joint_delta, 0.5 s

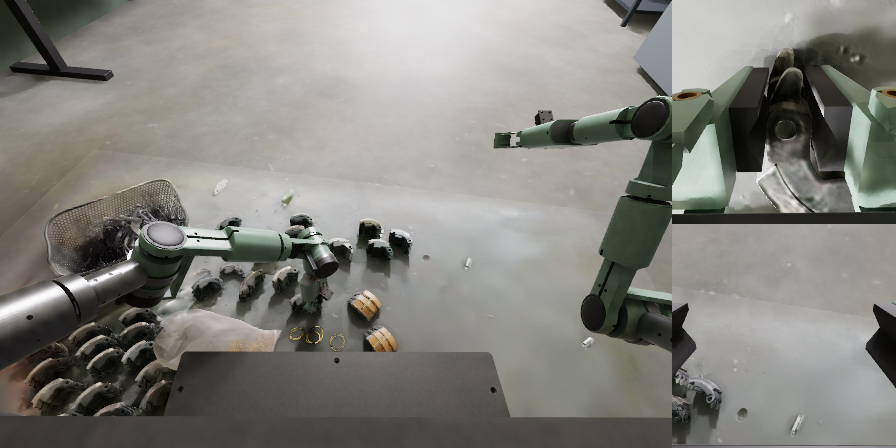R joints 130 -80 -64 -106 11 101 -5, 736 -420 467, 74 2 -67, 2 -100 -1, 75. L joints 27 104 16 -33 -87 53 56, 541 62 25, 0 0 -100, -87 50 0, 17. Torso joints 55. Base. Camera 107 0 928, 64 0 -77, 0 -100 0

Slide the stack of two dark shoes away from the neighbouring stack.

L500508504496500498486518
